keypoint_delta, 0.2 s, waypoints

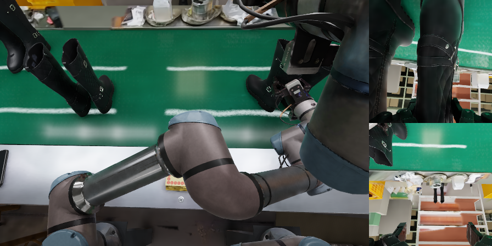R 150 176 360, -1 42 91, -100 0 -1, 88. L 397 595 538, -14 19 97, -98 8 -16, 55. Camera 780, -2 88 48, 100 2 0

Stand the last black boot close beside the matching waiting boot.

R501500500500499500500498500 L476477498540500505461506492
